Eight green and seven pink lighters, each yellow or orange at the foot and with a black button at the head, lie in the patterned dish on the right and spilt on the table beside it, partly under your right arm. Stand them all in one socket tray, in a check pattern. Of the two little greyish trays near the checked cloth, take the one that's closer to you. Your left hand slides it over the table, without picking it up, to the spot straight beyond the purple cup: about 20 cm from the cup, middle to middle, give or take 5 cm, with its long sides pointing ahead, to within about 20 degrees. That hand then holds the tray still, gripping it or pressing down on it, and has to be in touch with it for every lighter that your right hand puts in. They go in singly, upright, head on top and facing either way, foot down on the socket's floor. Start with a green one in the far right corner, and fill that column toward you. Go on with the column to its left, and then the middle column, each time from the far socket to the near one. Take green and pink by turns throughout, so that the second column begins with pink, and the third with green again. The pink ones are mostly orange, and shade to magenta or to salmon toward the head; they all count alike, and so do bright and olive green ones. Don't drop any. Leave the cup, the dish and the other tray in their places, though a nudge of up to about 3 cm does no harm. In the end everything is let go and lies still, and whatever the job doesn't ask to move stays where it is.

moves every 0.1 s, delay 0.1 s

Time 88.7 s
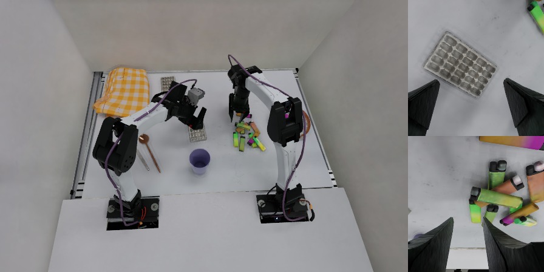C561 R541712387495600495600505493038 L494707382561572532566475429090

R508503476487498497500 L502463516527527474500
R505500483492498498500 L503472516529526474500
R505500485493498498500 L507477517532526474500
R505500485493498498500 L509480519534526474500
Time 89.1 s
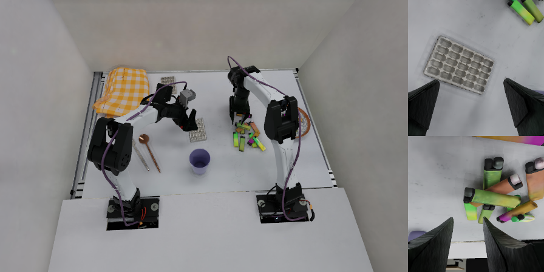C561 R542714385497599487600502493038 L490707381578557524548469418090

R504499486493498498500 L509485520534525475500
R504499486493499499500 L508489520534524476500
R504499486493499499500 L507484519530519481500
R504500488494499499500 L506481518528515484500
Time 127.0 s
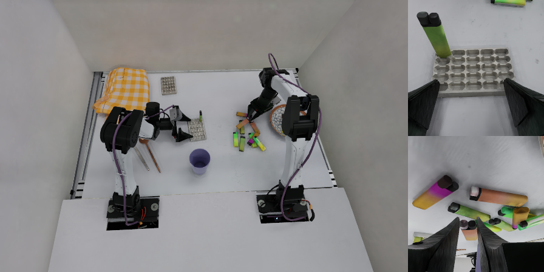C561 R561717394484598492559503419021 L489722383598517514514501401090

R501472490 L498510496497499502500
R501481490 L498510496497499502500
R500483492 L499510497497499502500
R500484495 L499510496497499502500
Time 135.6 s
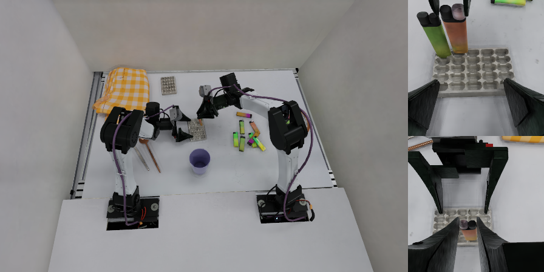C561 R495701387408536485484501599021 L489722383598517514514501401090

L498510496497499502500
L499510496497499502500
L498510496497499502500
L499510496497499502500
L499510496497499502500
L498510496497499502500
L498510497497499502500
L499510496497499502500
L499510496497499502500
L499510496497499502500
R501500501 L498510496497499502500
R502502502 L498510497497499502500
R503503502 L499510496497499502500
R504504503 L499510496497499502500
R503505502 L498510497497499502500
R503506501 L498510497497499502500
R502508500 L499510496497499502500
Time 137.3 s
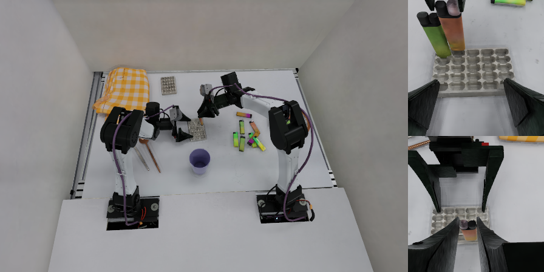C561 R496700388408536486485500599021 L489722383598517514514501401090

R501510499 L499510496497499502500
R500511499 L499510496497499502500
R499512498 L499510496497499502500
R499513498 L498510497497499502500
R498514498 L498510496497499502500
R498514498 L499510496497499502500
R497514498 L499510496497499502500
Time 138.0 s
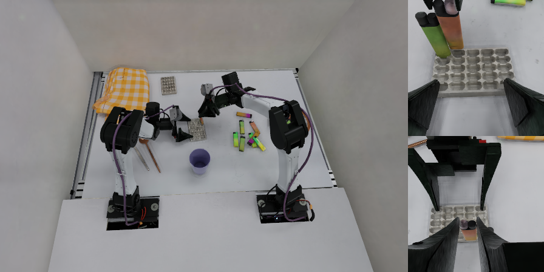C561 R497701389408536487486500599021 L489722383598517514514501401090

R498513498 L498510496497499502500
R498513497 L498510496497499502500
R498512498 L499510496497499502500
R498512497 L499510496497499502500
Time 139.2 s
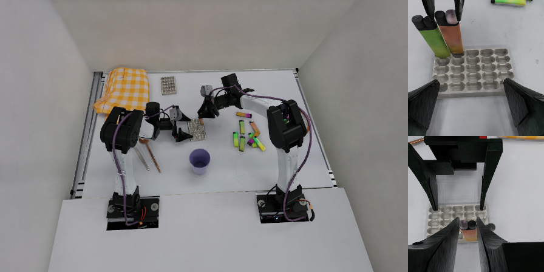C561 R496703389407535486485500599021 L489722383598517514514501401090

R500504498 L499510497497499502500
R501504498 L498510497497499502500
R501504499 L499510496497499502500
R501504499 L498510497497499502500
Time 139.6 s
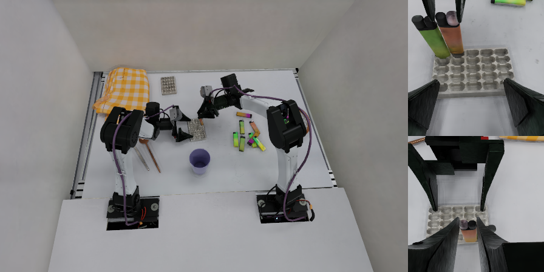C561 R496703388407535485484499599021 L489722383598517514514501401090

R502504499 L499510496497499502500
R502504499 L499510496497499502500
R502504499 L499510496497499502500
R502503499 L499510496497499502500
R502503499 L498510496497499502500
R502503499 L499510497497499502500
R502503499 L498510496497499502500
R502503499 L499510496497499502500
R502503499 L499510497497499502500
R502497499500500501490 L499510497497499502500
R502491500501500505490 L499510496497499502500
R499483497501500504490 L499510497497499502500
R495475495501500504490 L498510497497499502500
R493461495 L498510497497499502500
R491448493 L499510497497499502500
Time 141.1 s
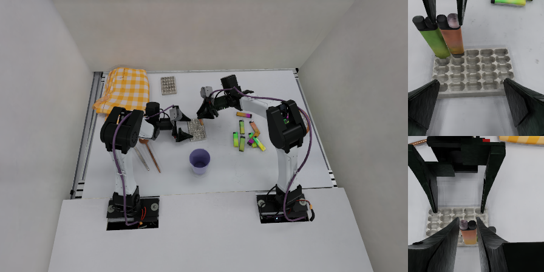C561 R495703388407533485484498599021 L489722383598517514514501401090

R492447494501500503490 L499510496497499502500
R493447497503500504490 L498510497497499502500
R495454505507499507490 L498510497497499502500
R495461508510499508490 L499510497497499502500
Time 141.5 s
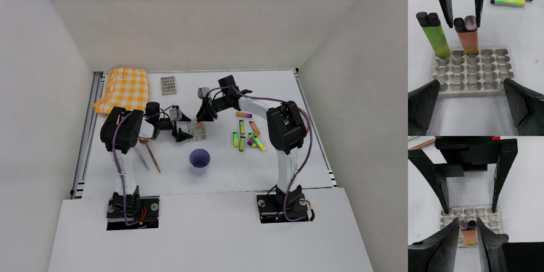C561 R495704384409538483485508599021 L489722383598517513514500401090

R495460509511499509490 L499510497497499502500
R496465510511499509490 L498510497497499502500
R497469510511498509490 L498510497497499502500
R498472510511498509490 L499510497497499502500
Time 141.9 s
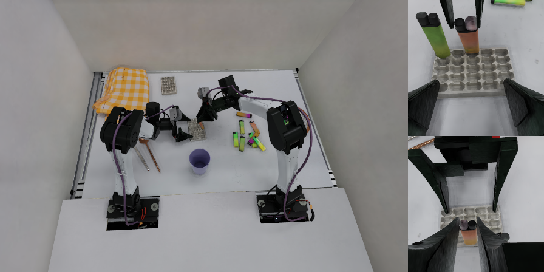C561 R495704384409538484486508599021 L489722383598517513514500401090

R498472510511498509490 L499510497497499502500
R499475510510498508490 L498510497497499502500
R501477511510499508490 L498510497497499502500
R502480512510499507490 L499510497497499502500
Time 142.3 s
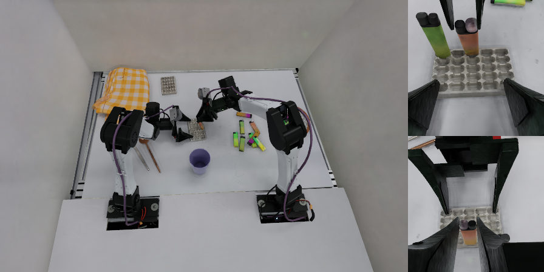C561 R495704384408537483485507599021 L489722383598517513514500401090

R501479511510499507490 L498510497497499502500
R500479512509499507490 L498510497497499502500
R501480512509499507490 L499510497497499502500
R501480512509499507490 L498510497497499502500
R501480512509499507490 L499510497497499502500
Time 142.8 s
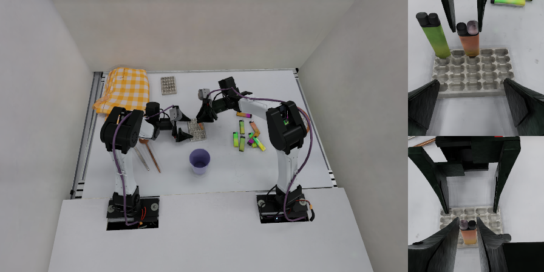C561 R495705384408536483485507599021 L489722383598517513514500401090

R501480512509499507490 L498510497497499502500
R501480512509499507490 L498510497497499502500
R501480512509499506490 L499510497497499502500
R500480512509499506490 L499510497497499502500
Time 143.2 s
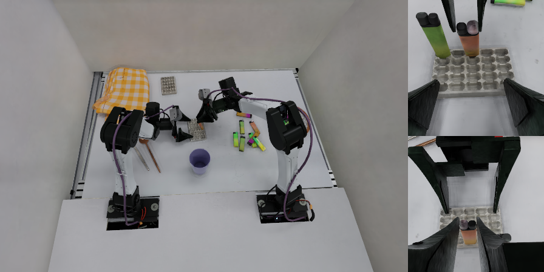C561 R495705384408536483484506599021 L489722383598517513514500401090

R500480512509499506490 L498510497497499502500
R500481511509499506490 L498510497497499502500
R499481511508500505490 L499510497497499502500
R498483510508500504490 L499510497497499502500
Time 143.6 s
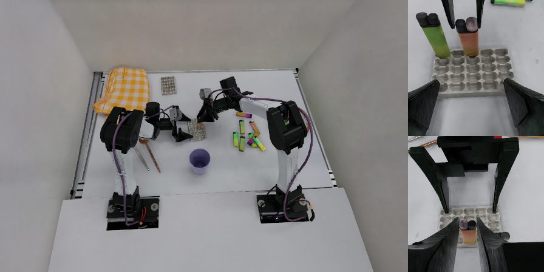C561 R496704384408534483484506598021 L489722383598517514514501401090

R498485510508500503490 L499510496497499502500
R497486509507500502490 L499510496497499502500
R497489504504501501490 L499510496497499502500
R497493496 L499510496497499502500
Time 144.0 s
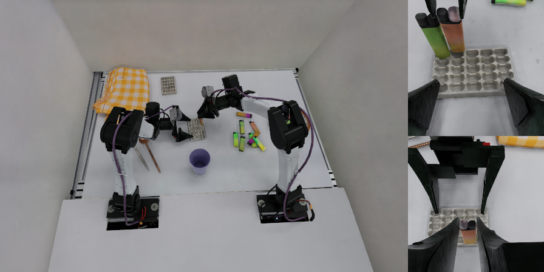C561 R496701388406531486484496599021 L489722383598517514514501401090

R497497492496500499490 L499511496497499502500
R497500492496499499490 L499510496497499502500
R497502492496499499490 L499510496497499502500
R497504492495499499490 L499510496497499502500
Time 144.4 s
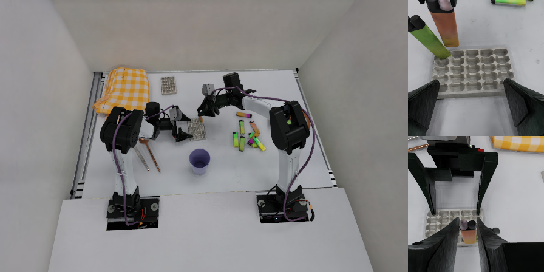C561 R496699389406531487485494599021 L489722383598517514514501401090

R499504493495499499490 L499510496497499502500
R501504495496500499490 L499510496497499502500
R502504496497500499490 L499510496497499502500
R501503497 L499510496497499502500
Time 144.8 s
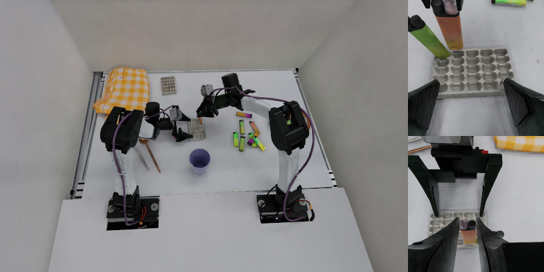C561 R495699388406531486484496599021 L489722383598517514514501401090

R501503498 L499510496497499502500
R501503498 L499510496497499502500
R501502499 L499510496497499502500
R501502499 L499510496497499502500
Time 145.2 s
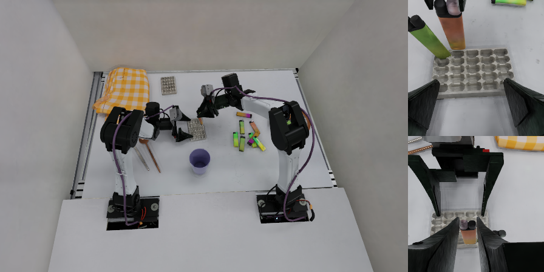C561 R495700387406532486484497599021 L489722383598517514514501401090

R501502499 L499510496497499502500
R501503500 L499510496497499502500
R501504500499499501490 L499510496497499502500
R501506500 L499510496497499502500
R502508501 L499510496497499502500
R501510501 L499510496497499502500
R502511501 L499510496497499502500
R502513501 L499510496497499502500
R502514501 L499510496497499502500
R501515501 L499510496497499502500
R501516501 L499510496497499502500
R500517501 L499510496497499502500
R500518501 L499510496497499502500
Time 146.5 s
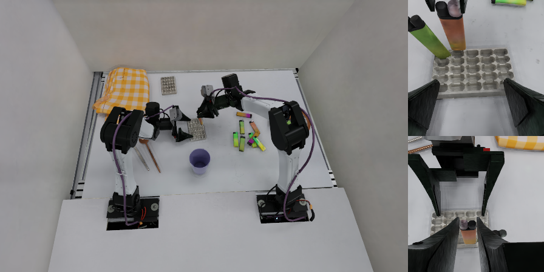C561 R495700387406532486484497599021 L489722383598517514514501401090

R499517501 L499510496497499502500
R499517501 L499510496497499502500
R499518501 L499510496497499502500
R499518500 L499510496497499502500
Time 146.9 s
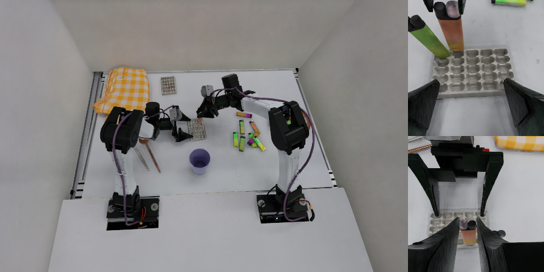C561 R495700388406531486484496599021 L489722383598517514514501401090

R500519500 L499510496497499502500
R500519499497499500490 L499510496497499502500
R500519499497499500490 L499510496497499502500
R500517499497499500490 L499510496497499502500
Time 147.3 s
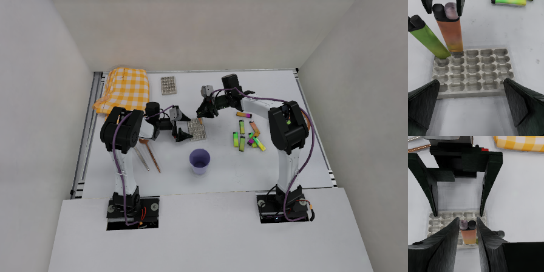C561 R495701388406531486484496599021 L489722383598517514514501401090

R500510499 L499510496497499502500
R501503499 L499510496497499502500
L499510496497499502500
L499510496497499502500
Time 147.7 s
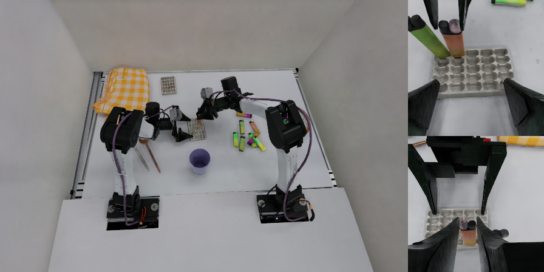C561 R495704388406531486484497599021 L489722383598517514514501401090

L499510496497499502500
R501501499499500500514 L499510496497499502500
R500500499 L499510496497499502500
L499510496497499502500
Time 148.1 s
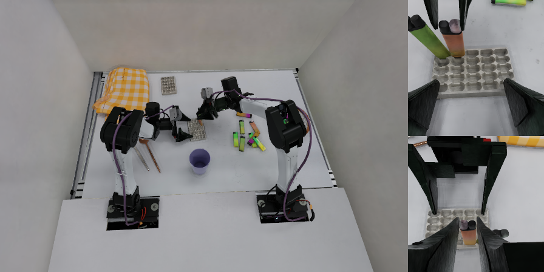C561 R495705388406530485483497599027 L489722383598517514514501401090

R500499501500500499493 L499510496497499502500
R501496502500500499492 L499510496497499502500
R501494502501500499493 L499510496497499502500
R502489503 L499510496497499502500
